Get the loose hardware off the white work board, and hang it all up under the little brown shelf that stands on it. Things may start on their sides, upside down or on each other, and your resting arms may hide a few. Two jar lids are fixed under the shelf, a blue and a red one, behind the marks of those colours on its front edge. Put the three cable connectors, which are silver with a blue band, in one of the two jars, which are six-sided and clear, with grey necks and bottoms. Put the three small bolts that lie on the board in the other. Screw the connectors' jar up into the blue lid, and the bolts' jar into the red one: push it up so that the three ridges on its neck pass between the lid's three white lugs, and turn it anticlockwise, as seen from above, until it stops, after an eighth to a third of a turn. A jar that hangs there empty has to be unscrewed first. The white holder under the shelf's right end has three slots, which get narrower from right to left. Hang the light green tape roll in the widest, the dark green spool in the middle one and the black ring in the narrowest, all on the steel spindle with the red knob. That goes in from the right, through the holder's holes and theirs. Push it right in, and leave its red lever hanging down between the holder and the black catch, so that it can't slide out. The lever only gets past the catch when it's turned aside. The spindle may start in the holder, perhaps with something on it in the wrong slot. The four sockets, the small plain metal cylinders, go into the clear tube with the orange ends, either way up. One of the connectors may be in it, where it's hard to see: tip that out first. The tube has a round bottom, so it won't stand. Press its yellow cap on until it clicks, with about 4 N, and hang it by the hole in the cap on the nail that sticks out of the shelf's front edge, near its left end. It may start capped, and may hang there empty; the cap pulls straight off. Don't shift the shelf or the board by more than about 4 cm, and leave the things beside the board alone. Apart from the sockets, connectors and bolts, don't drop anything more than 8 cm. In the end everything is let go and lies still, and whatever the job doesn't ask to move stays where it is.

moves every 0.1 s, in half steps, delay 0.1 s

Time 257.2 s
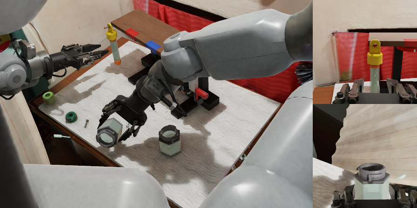C544 R446664394429571498433434534060e563566346 L444647467574524563565498424044e338589357

R425466478483510533490e496524511
R411454479481516540490e496530515
R405444480476520547490e495536515
R407434490472524551490e493542517
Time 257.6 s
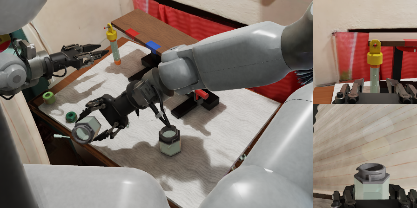C544 R429654391412547500459424550060e563571348 L444647467574524563565498424044e338589357

R420430506469530554490e493548517
R435430525465538555490e491552518
R457440544463542553490e491554516
R480456558460546550490e491558516
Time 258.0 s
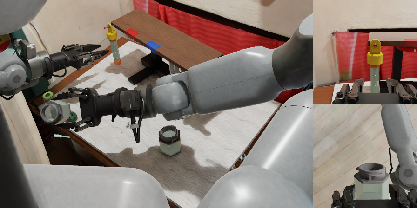C544 R416639399403511520507432573060e562581351 L444647467574524563565498424044e338589357

R502478571457552546490e490560512
R525504575458554540490e490560510
R545532569457554534490e489560508
R560556563458554528490e491558506
